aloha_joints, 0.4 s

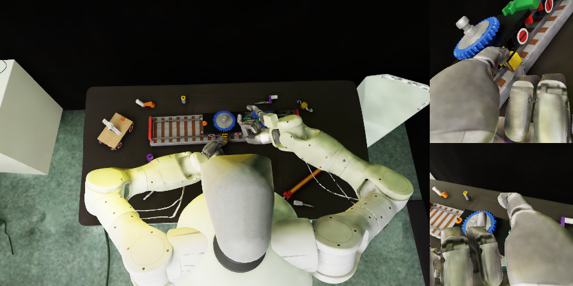R joints 55 -51 22 105 96 -38 3, 490 -73 196, 88 46 -11, 44 -70 57, 33, tips -33 -75 200, -29 -113 199, -15 -76 99, 4 -80 92, 22 -87 79. L joints 69 -39 -19 96 60 -21 12, 435 1 54, 66 -75 1, -15 -14 -98, 17, tips -31 91 192, -31 116 191, -12 79 97, 5 80 91, 24 86 80. Camera 3 52 1301, 32 -1 -95, -7 -100 -1
[1.204, -0.675, -0.335, 1.676, 1.044, -0.366, 0.210, 0.18, -0.031, 0.091, 0.192, -0.031, 0.116, 0.191, -0.012, 0.079, 0.097, 0.005, 0.080, 0.091, 0.024, 0.086, 0.080, 0.958, -0.897, 0.388, 1.835, 1.674, -0.669, 0.047, 0.34, -0.033, -0.075, 0.200, -0.029, -0.113, 0.199, -0.015, -0.076, 0.099, 0.004, -0.080, 0.092, 0.022, -0.087, 0.079]

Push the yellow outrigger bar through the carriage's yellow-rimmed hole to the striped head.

[1.204, -0.682, -0.335, 1.691, 1.044, -0.366, 0.218, 0.34, -0.034, 0.086, 0.194, -0.032, 0.120, 0.193, -0.012, 0.079, 0.097, 0.005, 0.080, 0.091, 0.024, 0.086, 0.080, 0.958, -0.897, 0.388, 1.835, 1.674, -0.669, 0.047, 0.36, -0.033, -0.076, 0.200, -0.029, -0.113, 0.199, -0.015, -0.076, 0.100, 0.004, -0.080, 0.092, 0.022, -0.087, 0.079]
